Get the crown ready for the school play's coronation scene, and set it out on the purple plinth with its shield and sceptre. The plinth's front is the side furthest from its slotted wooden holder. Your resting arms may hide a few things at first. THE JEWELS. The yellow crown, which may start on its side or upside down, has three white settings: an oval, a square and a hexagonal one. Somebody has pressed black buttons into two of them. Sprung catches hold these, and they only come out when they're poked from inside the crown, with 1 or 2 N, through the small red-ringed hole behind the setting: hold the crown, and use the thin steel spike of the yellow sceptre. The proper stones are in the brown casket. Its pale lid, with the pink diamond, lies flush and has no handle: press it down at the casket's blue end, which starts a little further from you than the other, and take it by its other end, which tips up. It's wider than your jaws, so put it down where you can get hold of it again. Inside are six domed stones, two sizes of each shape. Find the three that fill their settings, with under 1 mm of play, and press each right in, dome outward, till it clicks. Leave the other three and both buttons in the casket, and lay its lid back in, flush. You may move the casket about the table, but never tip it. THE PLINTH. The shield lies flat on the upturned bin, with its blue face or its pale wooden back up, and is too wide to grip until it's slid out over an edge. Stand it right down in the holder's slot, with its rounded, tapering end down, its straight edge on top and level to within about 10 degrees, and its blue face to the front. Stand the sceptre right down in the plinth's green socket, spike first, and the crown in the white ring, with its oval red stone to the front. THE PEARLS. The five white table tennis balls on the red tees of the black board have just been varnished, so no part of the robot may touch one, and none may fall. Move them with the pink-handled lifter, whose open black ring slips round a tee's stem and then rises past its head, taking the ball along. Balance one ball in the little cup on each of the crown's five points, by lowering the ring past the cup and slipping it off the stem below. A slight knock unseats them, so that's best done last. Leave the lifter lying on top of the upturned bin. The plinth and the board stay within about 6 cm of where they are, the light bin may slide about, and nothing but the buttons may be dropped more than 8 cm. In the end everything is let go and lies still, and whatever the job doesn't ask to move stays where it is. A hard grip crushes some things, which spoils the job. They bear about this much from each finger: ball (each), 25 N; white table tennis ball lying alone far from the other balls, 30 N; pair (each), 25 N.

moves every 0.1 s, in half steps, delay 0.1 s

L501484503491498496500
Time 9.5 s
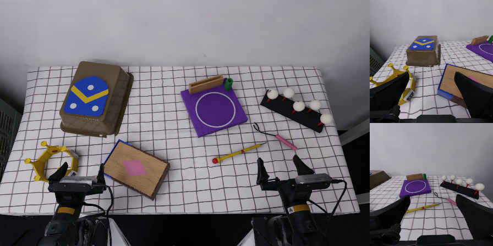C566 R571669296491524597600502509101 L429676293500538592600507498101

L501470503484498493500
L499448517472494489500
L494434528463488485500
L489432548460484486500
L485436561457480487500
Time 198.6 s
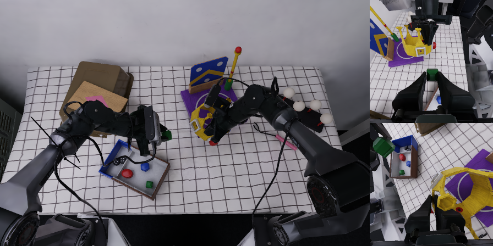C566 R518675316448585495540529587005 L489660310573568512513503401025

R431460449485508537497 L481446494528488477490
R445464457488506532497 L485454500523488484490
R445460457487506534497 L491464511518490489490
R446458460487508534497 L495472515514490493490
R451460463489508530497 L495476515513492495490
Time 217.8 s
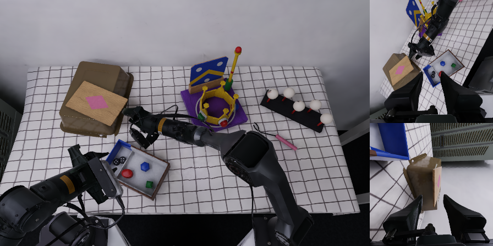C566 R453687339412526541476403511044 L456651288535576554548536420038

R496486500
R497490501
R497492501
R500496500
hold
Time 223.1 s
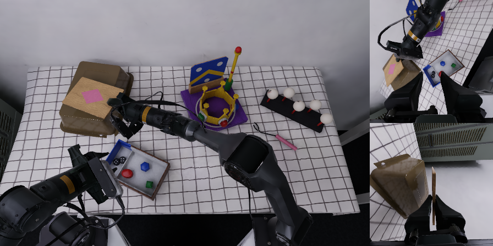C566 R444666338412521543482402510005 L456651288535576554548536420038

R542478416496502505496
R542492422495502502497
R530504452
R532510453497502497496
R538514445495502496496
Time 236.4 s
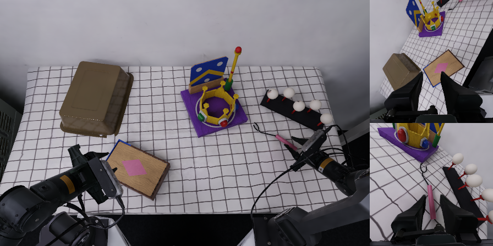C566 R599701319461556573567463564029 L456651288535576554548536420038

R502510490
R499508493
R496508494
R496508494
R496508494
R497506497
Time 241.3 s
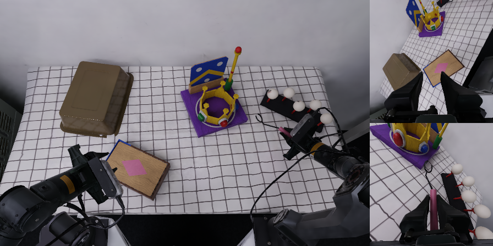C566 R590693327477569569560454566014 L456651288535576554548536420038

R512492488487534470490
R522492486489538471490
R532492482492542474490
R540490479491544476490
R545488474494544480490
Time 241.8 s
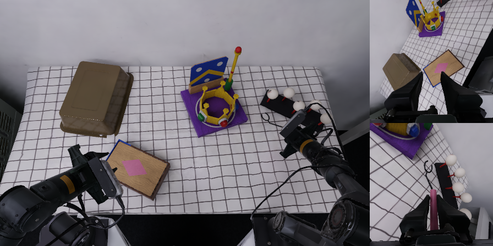C566 R595689326507574567563444554014 L456651288535576554548536420038

R545486472495546482490
R545486468495546482490
R547486464497548483490
R548488462496546485490
R544488465498542486490
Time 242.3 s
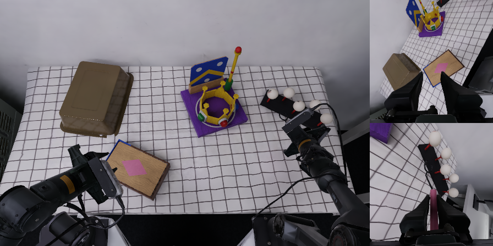C566 R605684320539571558569435534014 L456651288535576554548536420038

R542488466498540486490
R542486466499540487490
R544484465498544486490
R547484464496546485490
R542488466496542485490
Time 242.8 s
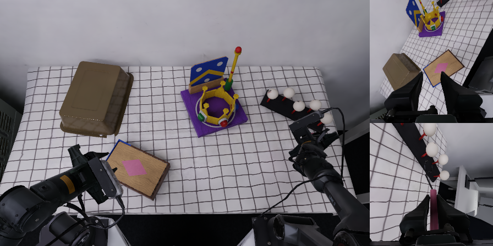C566 R613681314560567544568429515014 L456651288535576554548536420038

R536494468493538486490
R530498472492532488490
R526498477492528490490
R521512483493522490490
R518526489494518493490
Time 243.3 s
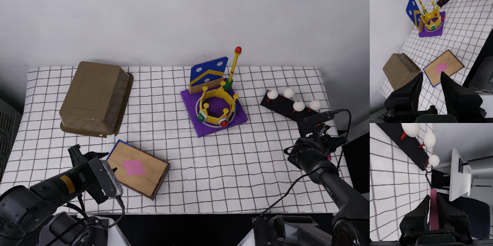C566 R619680310571563530565424505014 L456651288535576554548536420038

R515538496495512496490
R513538501495506496490
R510536502495502496490
R507530499
R503528497
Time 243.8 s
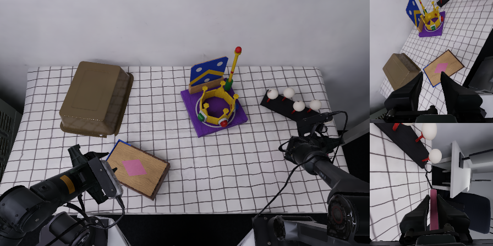C566 R620686312574562526564423501014 L456651288535576554548536420038

R504528495
R504528495
R504528495
R502528496
R502526495
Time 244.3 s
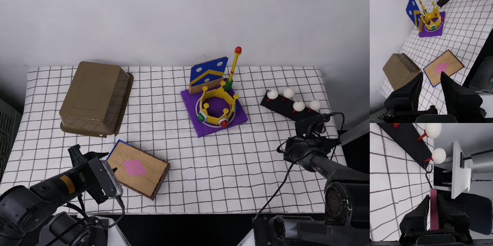C566 R621690313574562526564423501014 L456651288535576554548536420038

R501520492
R501514492
R502510490
R502510490
R502510490
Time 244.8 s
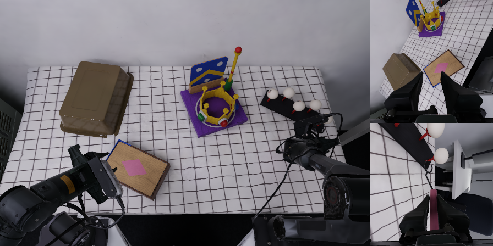C566 R621691313574562526564423502014 L456651288535576554548536420038

R502510490
R501508492
R501504494
hold
hold
hold
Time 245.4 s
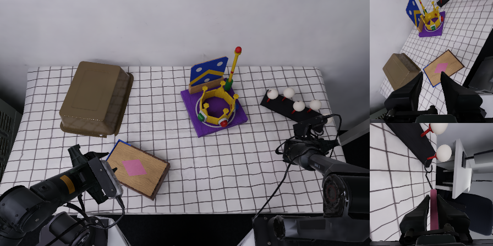C566 R621692312574563525564423503014 L456651288535576554548536420038

hold
R501500512502502496490
R503500523505502494490
R503496523505500494490
R507490529506500496490
R508490530
R511490529
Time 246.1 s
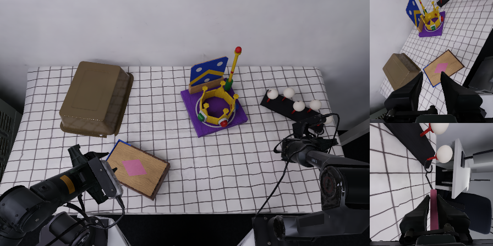C566 R622693314575561525562422502014 L456651288535576554548536420038

R508492521
R508492521
R507494523
R508494526
R506494527
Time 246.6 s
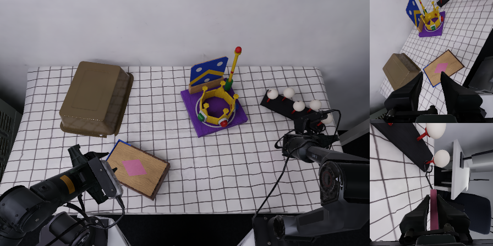C566 R624693317576560524562421501014 L456651288535576554548536420038

R504494521
R500494515
R499496513
R499496513
R499496513
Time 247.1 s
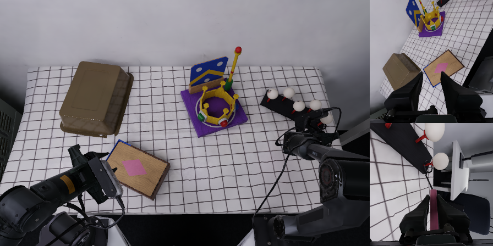C566 R624692318576560524562421501014 L456651288535576554548536420038

R499496513
R499498508
R498498504
hold
hold
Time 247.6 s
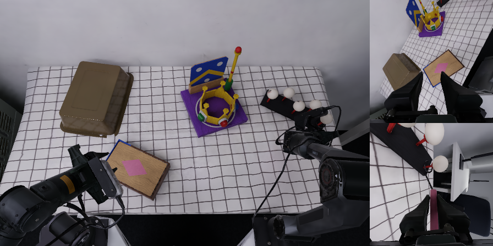C566 R624692319576560525562421502014 L456651288535576554548536420038

hold
hold
R502490501
R502480501
R503470499
R502462496
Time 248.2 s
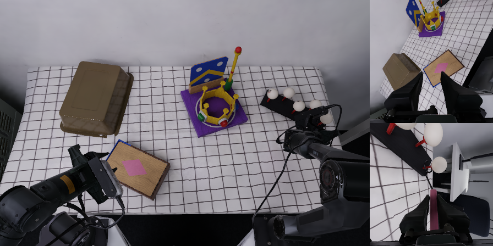C566 R624690320576560526562421502014 L456651288535576554548536420038

R500460496
R500458496
R490442502502498501490
R482428511502494501490
R462432525503486499490
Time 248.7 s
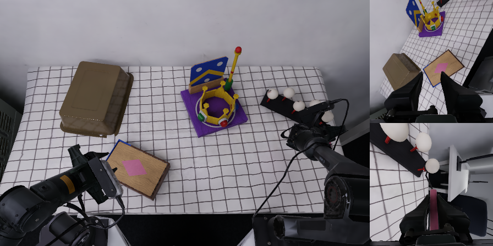C566 R623679322574561529562422503014 L456651288535576554548536420038

R447446535505480498490
R444460536505480498490
R441464539505480498490
R436464539505480498490
R431462541504478500490
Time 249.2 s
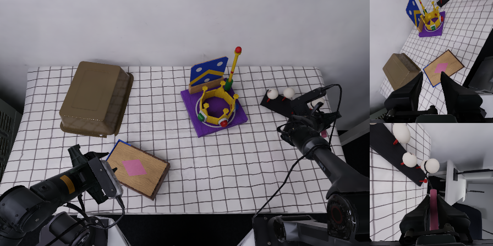C566 R610671331569559542561421510014 L456651288535576554548536420038

R447470529504484500490
R444472527504484500490
R436474526503482499490
R424472532503478499490
R441478524502482501490
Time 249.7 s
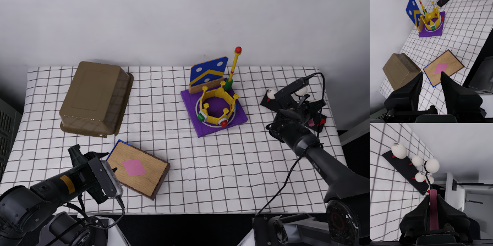C566 R598667337563558552559421517014 L456651288535576554548536420038

R440480521500482500490
R432482520500482500490
R421480524500478500490
R437486518500484500490
R436490515498484499490
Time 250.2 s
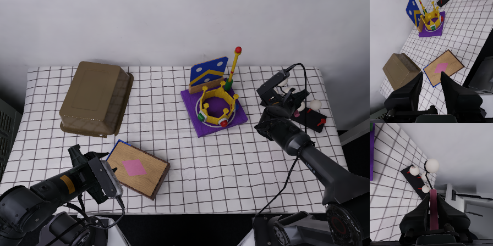C566 R584662343554558561556421524014 L456651288535576554548536420038

R429490512498482499490
R417488513496478498490
R434492510498484499490
R433494507496484498490
R428496505496482498490
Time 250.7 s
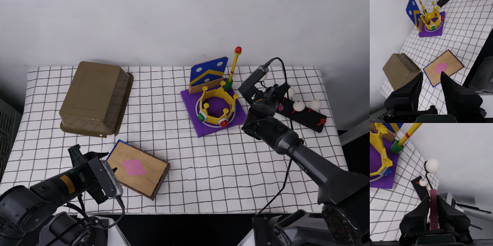C566 R570660346546558567553421532014 L456651288535576554548536420038

R414494505496478498490
R433496503496482498490
R432498500496484498490
R427500498495482498490
R414500496495480498490
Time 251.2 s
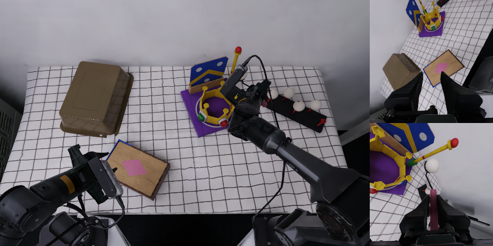C566 R553659347535559573546422541014 L456651288535576554548536420038

R432502496496484498490
R434506495495486496490
R438508492495486496490
R441508491495486496490
R447508491496488498490
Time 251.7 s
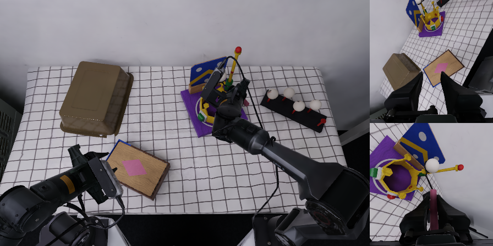C566 R540660346529560575540422548014 L456651288535576554548536420038

R457506494496490498490
R472506494498494499490
R483512494
R487516494
R489520495498498499490
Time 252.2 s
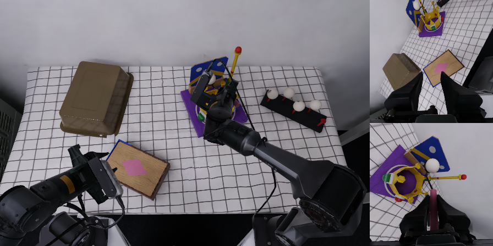C566 R535661346526561575537422551014 L456651288535576554548536420038

R489520495
R489522495
R486522496
R488520497
R491516496
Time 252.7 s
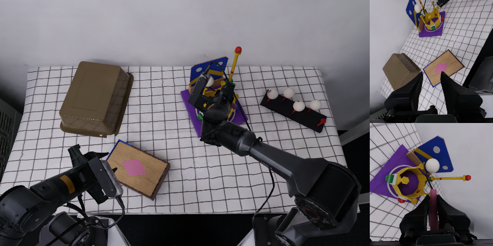C566 R534664345526562574537423551014 L456651288535576554548536420038

R493510497
R495508498
R495506498
R495506498
R495506498
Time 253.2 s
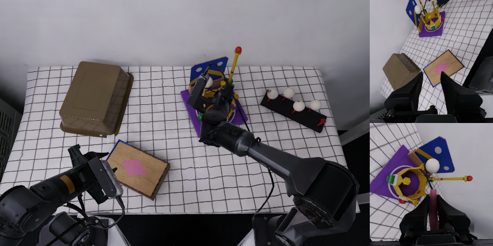C566 R533665345525562575537423551014 L456651288535576554548536420038

R496504498
hold
hold
hold
R503510499
R506518501497500501490
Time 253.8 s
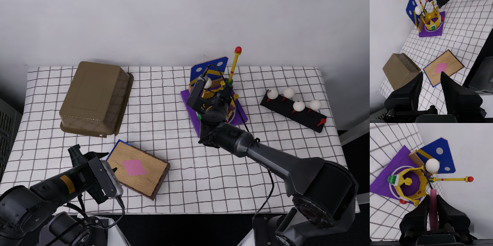C566 R533666345525562575536423552014 L456651288535576554548536420038

R504524502
R503526503
R503526503
R505524502
R506524501
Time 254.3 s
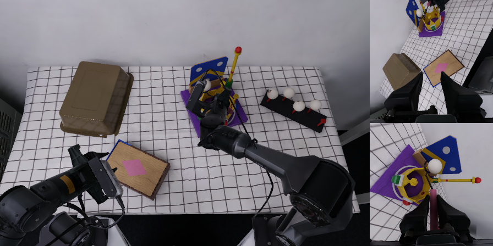C566 R532672344524563574536423553014 L456651288535576554548536420038

R504524500
R510516487
R515508476
R520500470
R519488467
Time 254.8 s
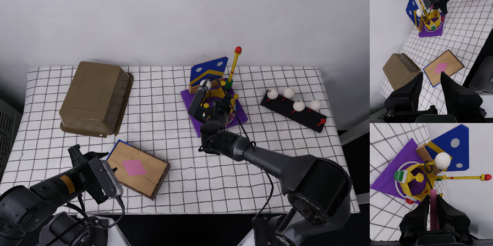C566 R534676341525563573536424554014 L456651288535576554548536420038

R518472471
R518460475
R521450479
R522446479
R538448484500508500490
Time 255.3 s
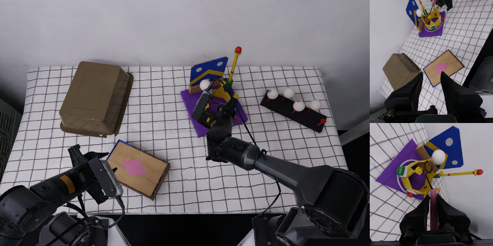C566 R537669337523562575536423553014 L456651288535576554548536420038

R551450488501512503490
R570462495505518504490
R589474496506524505490
R596486495505526504490
R599492494506528505490
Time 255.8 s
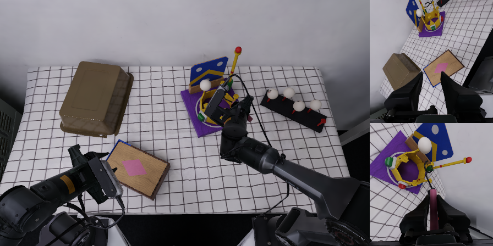C566 R549663335529561573543423547014 L456651288535576554548536420038

R599494494507526503490
R597498493507526503490
R568498496505518502490
R564502494503518503490
R571506488503520503490
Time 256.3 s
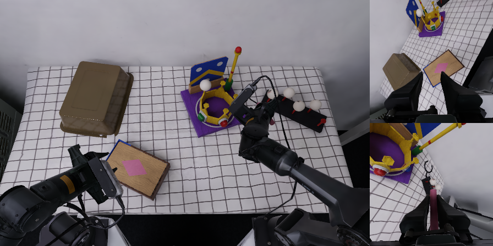C566 R565664334539560570551423538014 L456651288535576554548536420038

R585510486504526502490
R564506489504520502490
R564508485504520502490
R568512480502520501490
R581518475502524501490
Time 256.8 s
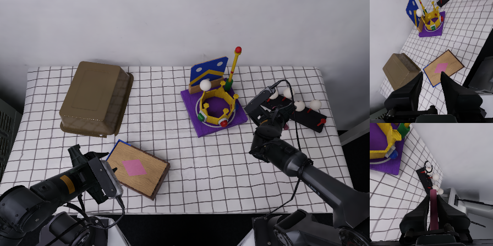C566 R580668331549560563556423530014 L456651288535576554548536420038

R561512481502518501490
R558514478500520500490
R563520473500522500490
R575528466498526499490
R557520475498518499490
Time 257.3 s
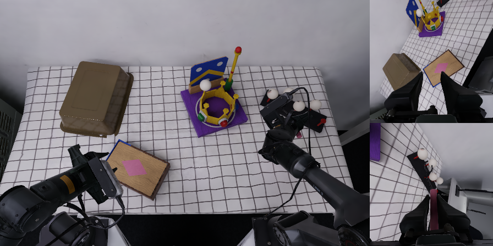C566 R593673326558560554559423522014 L456651288535576554548536420038

R554524474496518500490
R556532468494520499490
R548530471494518499490
R538536480494514499490
R530542487494512499490
